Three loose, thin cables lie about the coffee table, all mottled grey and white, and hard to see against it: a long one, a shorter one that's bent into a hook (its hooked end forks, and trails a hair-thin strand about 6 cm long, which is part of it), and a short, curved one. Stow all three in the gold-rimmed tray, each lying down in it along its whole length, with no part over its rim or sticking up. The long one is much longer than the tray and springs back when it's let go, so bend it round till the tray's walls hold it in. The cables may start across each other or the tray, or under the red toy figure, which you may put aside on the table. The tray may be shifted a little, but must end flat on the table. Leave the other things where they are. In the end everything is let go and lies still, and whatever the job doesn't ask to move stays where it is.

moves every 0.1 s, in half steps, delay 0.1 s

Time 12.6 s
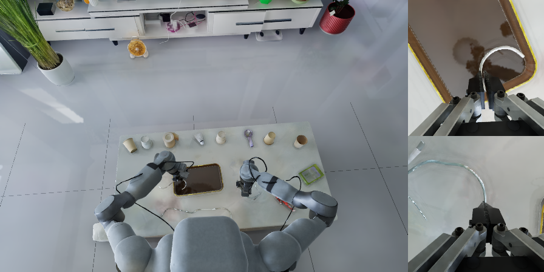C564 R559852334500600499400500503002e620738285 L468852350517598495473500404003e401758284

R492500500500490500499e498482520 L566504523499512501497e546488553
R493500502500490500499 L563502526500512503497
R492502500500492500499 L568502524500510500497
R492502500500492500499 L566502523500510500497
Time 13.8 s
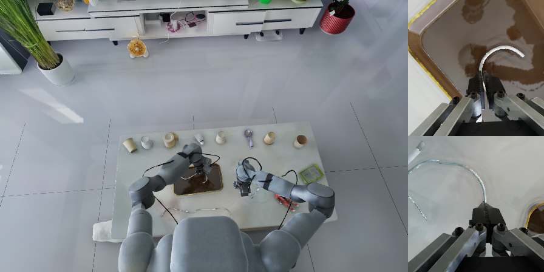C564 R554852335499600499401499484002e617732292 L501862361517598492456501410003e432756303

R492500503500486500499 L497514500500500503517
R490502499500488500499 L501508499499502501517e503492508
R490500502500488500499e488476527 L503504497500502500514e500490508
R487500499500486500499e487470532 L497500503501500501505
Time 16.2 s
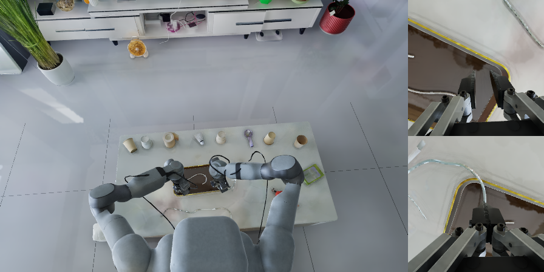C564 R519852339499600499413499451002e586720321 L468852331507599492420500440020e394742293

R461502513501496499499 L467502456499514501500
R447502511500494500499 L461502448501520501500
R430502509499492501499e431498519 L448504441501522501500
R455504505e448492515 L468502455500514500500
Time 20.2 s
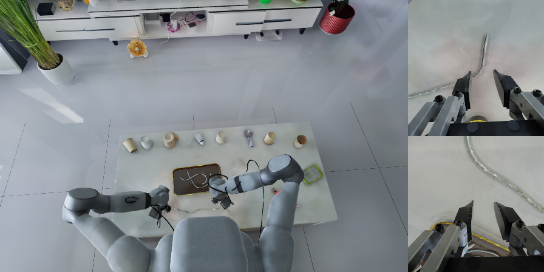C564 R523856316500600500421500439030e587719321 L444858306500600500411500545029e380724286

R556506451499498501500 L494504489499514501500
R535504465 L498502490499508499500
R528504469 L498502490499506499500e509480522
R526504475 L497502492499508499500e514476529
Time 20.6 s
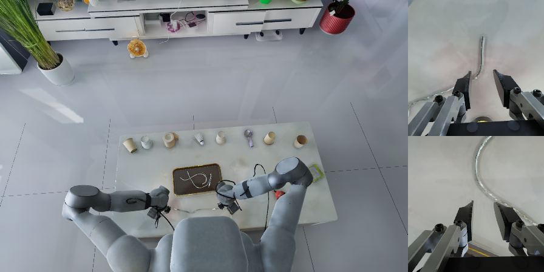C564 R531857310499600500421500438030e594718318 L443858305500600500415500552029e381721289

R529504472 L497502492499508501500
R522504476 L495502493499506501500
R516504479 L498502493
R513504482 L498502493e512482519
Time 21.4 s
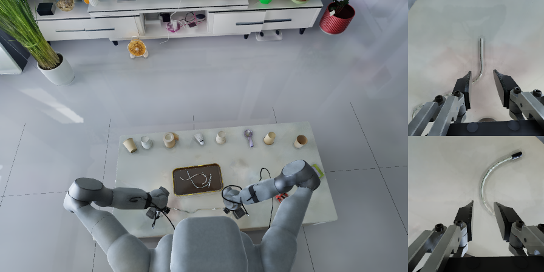C564 R539858304499600500421500438030e599718315 L443858304500600500418500558029e384716295

R507502490 L498502496e517482523
R501502493 Le517482523
R498502496
R498502496
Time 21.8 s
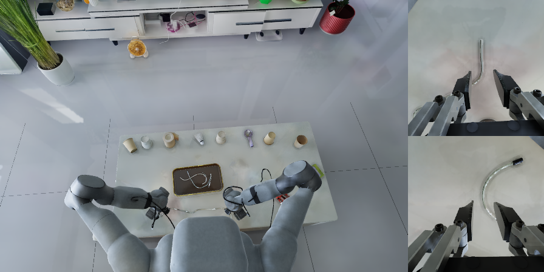C564 R540858303499600500421500438030e600718314 L443859304500600500419500558029e385715297

hold
hold
hold
hold
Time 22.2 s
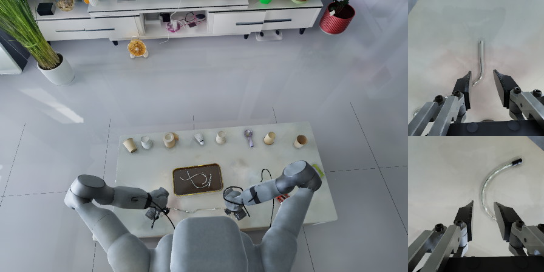C564 R540859303499600500421499438030e600718314 L442859304500600500419500558029e385714297

hold
hold
R503506500 L501504499
R503512500499502499500 L500510497500498500500
R506514500500504497500 L498514496499496501500
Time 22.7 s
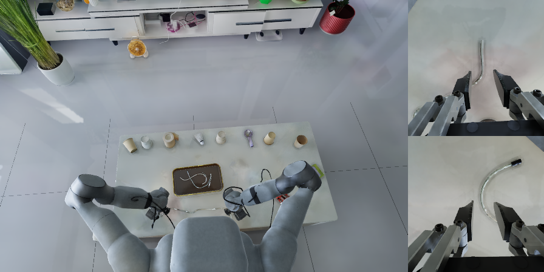C564 R540859302499600499421499438030e600718314 L443859304500600500419500558029e386714297

R504512501 L498516496
R504512501500504500500 L500516500500496500500
R503514503500506500500 L499514499e509502508
R503514503 L499514499500496500500e510502509
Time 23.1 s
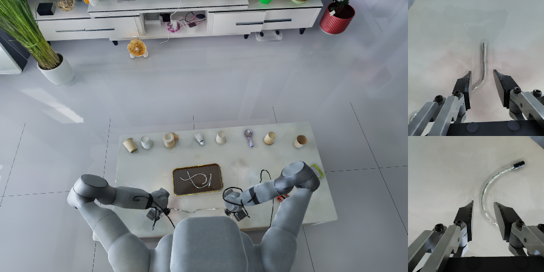C564 R541862302500600499420499440030e599720314 L443862303500600500417500556029e387716298

R504514501500504500500 L496514499500496500500
R503514503500504500500 L494514497
R503510503 L496512496
R500508503 L499510499
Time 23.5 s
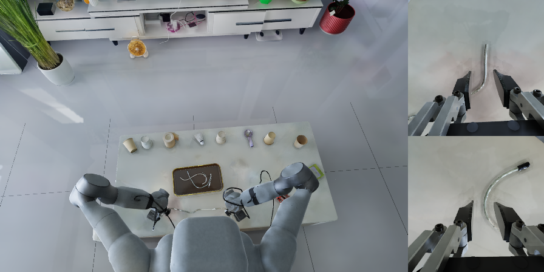C564 R542865302500600499418499442030e599722313 L443864303500600500416501554029e388717299

R497506503 L500510500
R497506503 L500510500
R499508504 L499508501
R500508503 L499508501
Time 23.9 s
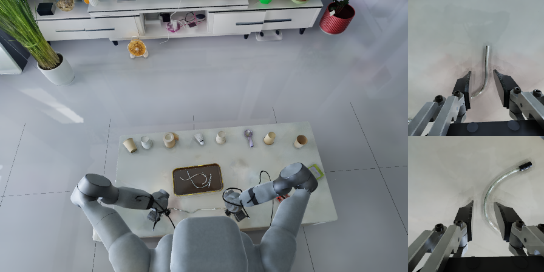C564 R542866302500600499418499442030e599723313 L443866302500600499416501554029e389718299

R500508503 L499508501
R500500500 L500500500
hold
R500498500 L500498500
hold
R501500501 L497502500
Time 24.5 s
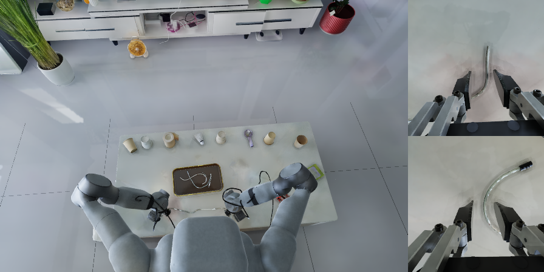C564 R541866302500600499418499442030e599723313 L443866302500600499416501554029e389719299

R501502501 L496504502
R501502501500500500470 L496502502500500500470
R501502501500500500470 L497502500500500500470
R501502501500500500481 L496502502500500500481
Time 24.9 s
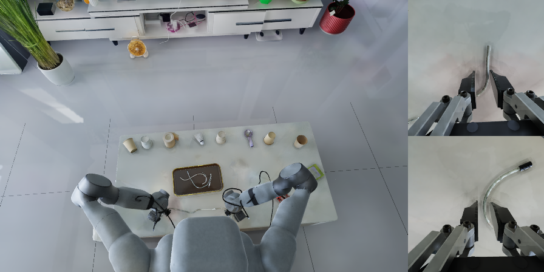C564 R541867302500600499418499442011e599724313 L443866302501600499416501554011e389719299

L496502502
hold
hold
R501472501 L497472500
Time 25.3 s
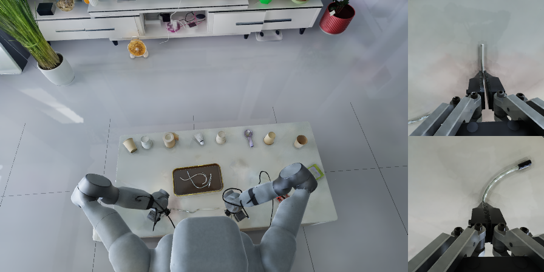C564 R541867302500600499418499442003e599723313 L443866303501600499416501554003e388718299

R501444501 L499444499
R499426501 L503428503
R496426502 L503428503
R496454502 L503456503
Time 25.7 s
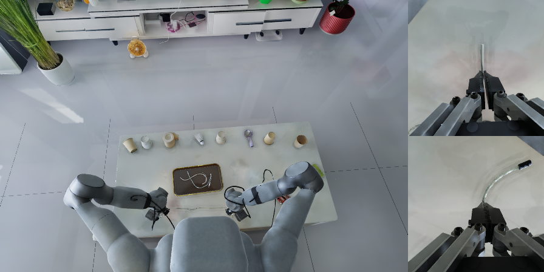C564 R542856301500600499418499443003e602717313 L442856302501600499416501554003e385712297

R497484503 L504484501
hold
hold
hold
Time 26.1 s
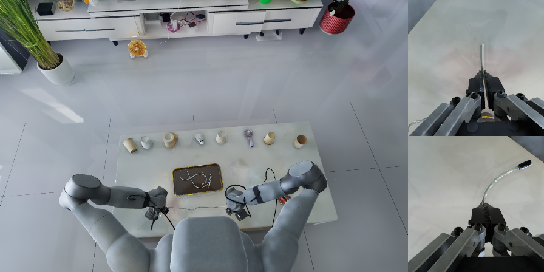C564 R542853302500600499418499442003e604714312 L443852302501600499416501554003e384710296

hold
R498498514500516500498 L502502513501486501498
R496500529501530499498 L504506528500472503498
R491500543501534499498 L507502539501468501498
R490498540500536500498 L509498541503468500498
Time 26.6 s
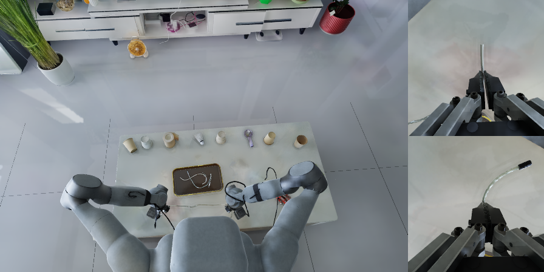C564 R541852305500600498411499454003e604715312 L443853305500600499409500542003e384710296

R489496542503536500498 L510496536501466499498
R489496539501536499498 L512496538500466500498
R486498539500536500498 L512496541501468501498
R485500543501536501498e504520493 L514498540503468500498
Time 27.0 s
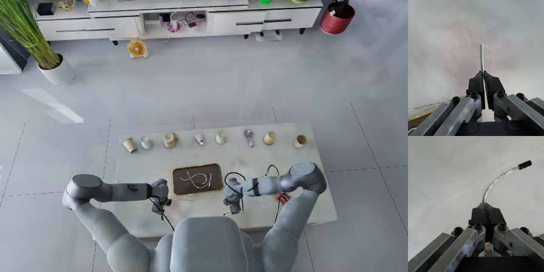C564 R539851312500600498402500479003e605716311 L445852312500600499402500518003e385712297

R485502540501534501498e501522493 L517500537501468499498
R482504538500536500498 L516502536500468500498
R480502539501536499498 L519502539501468501498
R479502541503534500498 L520502537503468500498
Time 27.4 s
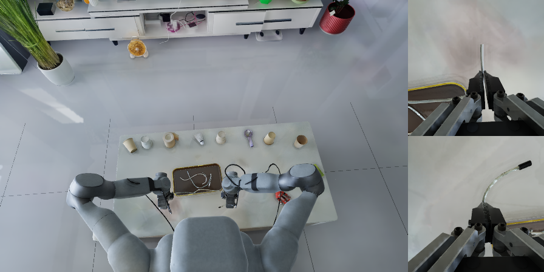C564 R536851320500600498400500506003e604719311 L447852319500600499400500494003e386714298

R479504538501536501498 L521502536501468499498e507526501
R479504538500536500498 L520504535500466500498e509528502
R478502539500536500498 L526504537500466500498
R476502541500536500498 L526502537501468499498
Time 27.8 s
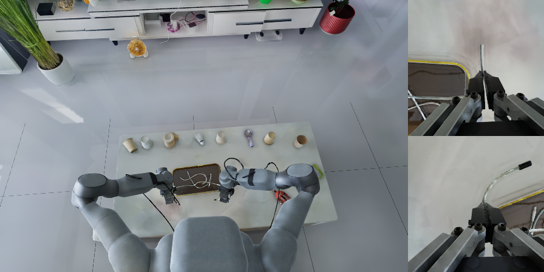C564 R532852327500600499405500532003e602723312 L451852325500600499405499469003e388718299

R478504539500534500498e487530499 L524502539503468500498
R475506539501534501498e486532498 L523504534501466501498
R475510534501534501498 L525508531500470500498
R479512529500528500498 L521512527501476499498
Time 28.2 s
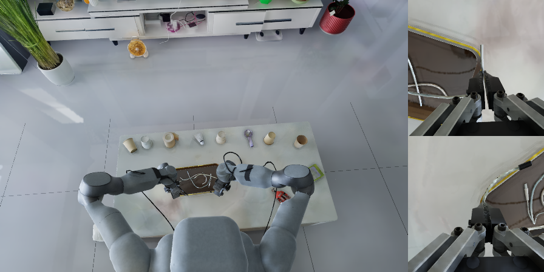C564 R527852335499600499416500554003e599727312 L456853332500600499415499447003e392722301

R481512523500522500498 L517512523501480499498
R491506516500512500498 L512506514500488500498
R492506509500510500498 L510504512500492500498
R491506510500512500498 L512506511500490500498
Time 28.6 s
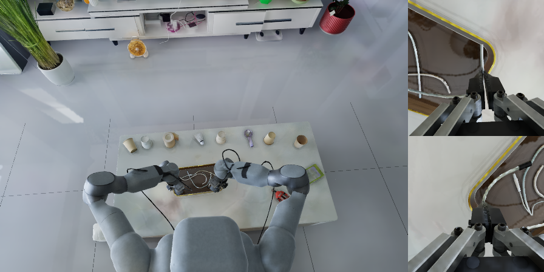C564 R524854339499600500424500565003e596730313 L458854336500600499422500437003e394725302

R488506510500512500498 L510506512500488500498
R491506513500512500498 L512506511500490500498e506518497
R489506512500512500498 L510506512501490499498e506518497
R489506512500512500498 L512506511501490499498
